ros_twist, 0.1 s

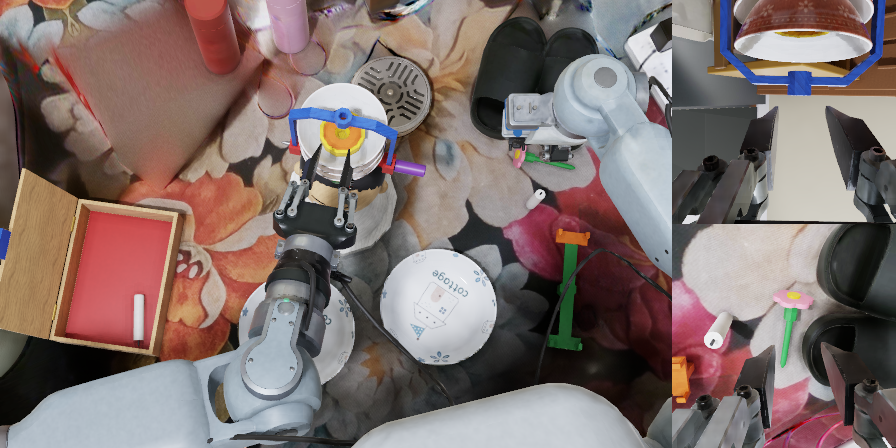R 442 -338 131, 11 -5 -99, 96 -24 12, 32. L 407 -3 444, 84 -41 -35, 43 90 -3, 31. Camera 118 64 1436, 21 -5 -98, -24 -97 0

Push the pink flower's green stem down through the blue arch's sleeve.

right_twist: {linear: {x: 0.039, y: -0.007, z: -0.133}, angular: {x: 0.08, y: 0.15, z: -0.33}}
right_gripper: {position: 0.034}
left_twist: {linear: {x: 0.000, y: 0.000, z: 0.000}, angular: {x: 0.00, y: 0.00, z: 0.00}}
left_gripper: {position: 0.032}
